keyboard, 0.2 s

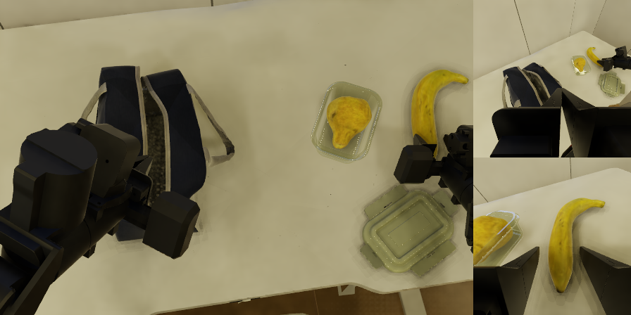R 329 884 435, -20 48 85, 97 22 10, 53. L -103 593 263, 37 60 71, 89 0 -46, 0. Camera 923, 0 91 42, 100 0 0

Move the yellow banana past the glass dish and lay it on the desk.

R> r37 s15 k3 l2 z33
